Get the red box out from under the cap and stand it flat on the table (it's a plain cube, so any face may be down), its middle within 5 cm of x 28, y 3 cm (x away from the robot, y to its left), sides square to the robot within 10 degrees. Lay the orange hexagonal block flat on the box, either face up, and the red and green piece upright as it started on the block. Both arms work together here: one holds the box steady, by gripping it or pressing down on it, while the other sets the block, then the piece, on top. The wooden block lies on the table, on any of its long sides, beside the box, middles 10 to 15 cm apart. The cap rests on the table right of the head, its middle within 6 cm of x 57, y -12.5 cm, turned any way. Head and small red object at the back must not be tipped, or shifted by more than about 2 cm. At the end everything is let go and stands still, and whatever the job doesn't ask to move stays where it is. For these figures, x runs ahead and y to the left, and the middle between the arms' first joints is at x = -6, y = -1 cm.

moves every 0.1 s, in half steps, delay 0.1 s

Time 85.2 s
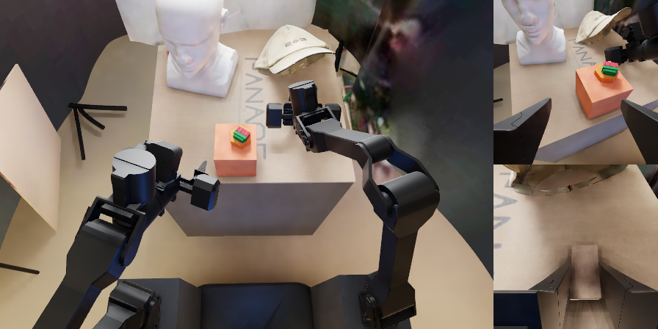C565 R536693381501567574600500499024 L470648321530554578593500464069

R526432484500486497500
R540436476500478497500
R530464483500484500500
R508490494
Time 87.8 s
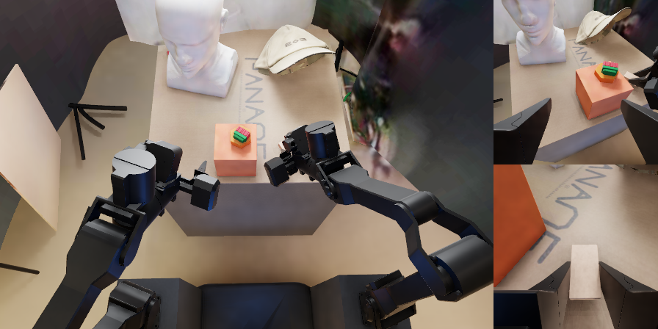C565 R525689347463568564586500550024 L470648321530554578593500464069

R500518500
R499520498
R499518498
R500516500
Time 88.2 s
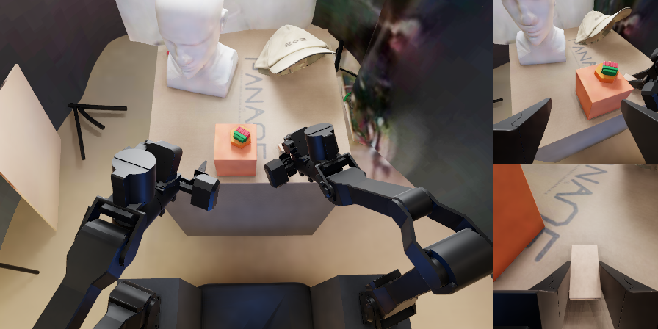C565 R525692347463567564586500550024 L470648321530554578593500464069

R502512499500500500519
R500504500500500500519
R500502500500500500512
hold
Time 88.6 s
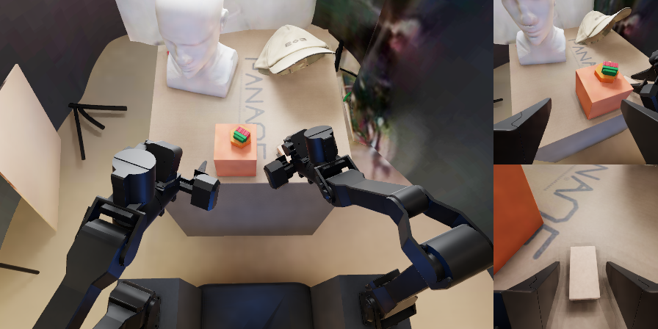C565 R525693347463567564586500550042 L470648321530554578593500464069

hold
hold
hold
R501474494500500500538
R504444492500500500538
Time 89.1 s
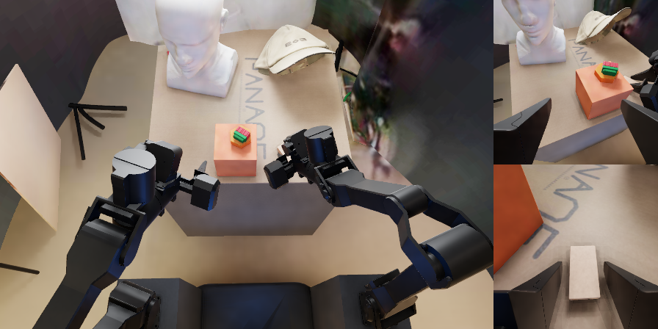C565 R525692347463567564586500550056 L470648321530554578593500464069

R513422474500500500524
R520416455
R528414442
R529414438
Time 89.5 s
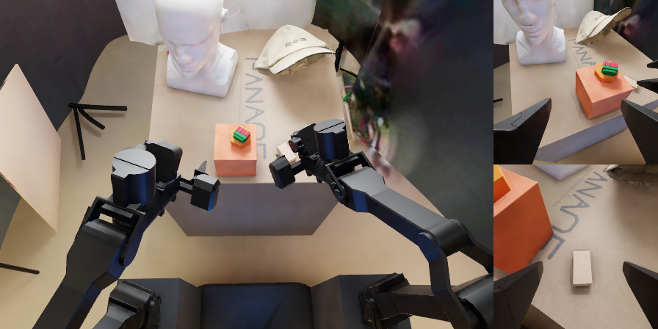C565 R529676340463567564586500550081 L470648321530554578593500464069

R526422443
R523432448
R513462472
R505486491
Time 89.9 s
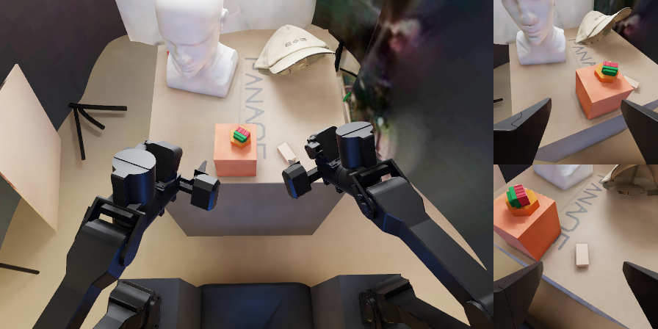C565 R533663331463567564587500550081 L470648321530554578593500464069

hold
hold
hold
hold
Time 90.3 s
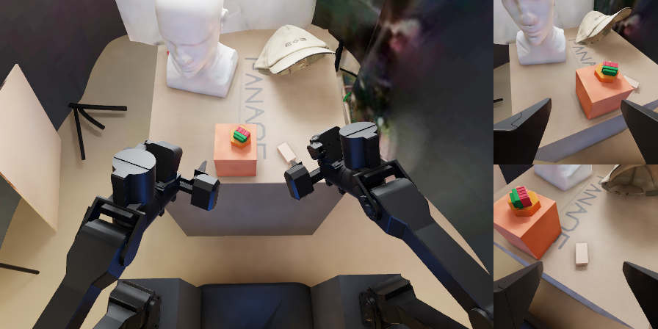C565 R533663331463567564587500550081 L470648321530554578593500464069

hold
hold
hold
hold
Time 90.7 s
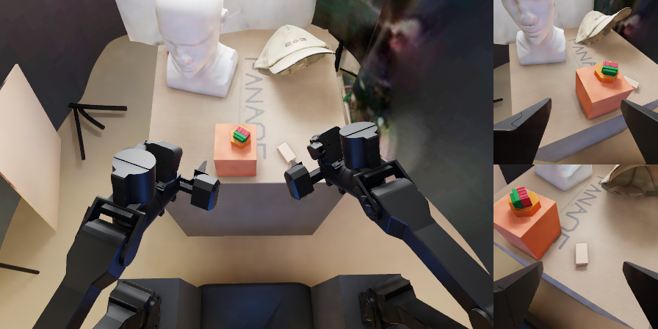C565 R533663331463567564587500550081 L470648321530554578593500464069

hold
hold
hold
hold
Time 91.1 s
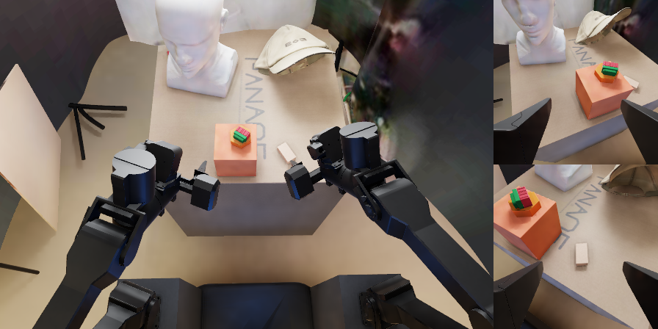C565 R533663331463567564586500550081 L470648321530554578593500464069

hold
hold
hold
hold
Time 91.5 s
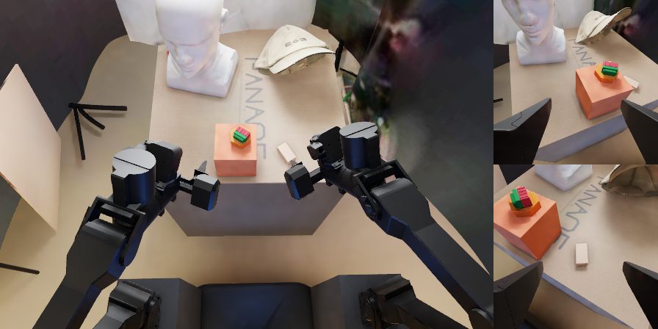C565 R533663331463567564586500550081 L470648321530554578593500464069

done
